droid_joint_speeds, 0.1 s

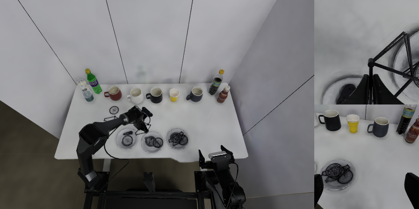R joints 2 -1 -30 2 63 -9, 102 -285 273, 88 12 -47, 17 -98 8, 100. L joints -40 111 -72 7 51 -2, 301 76 72, 9 -1 -100, -68 -73 -6, 4. Camera -122 -43 1077, 51 1 -86, 1 -100 -1

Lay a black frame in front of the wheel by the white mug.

[0.00, 0.00, 0.00, 0.00, 0.00, 0.00, 0.00, 0.40, 0.20, -0.28, -0.10, 0.09, 0.97, 1.00]
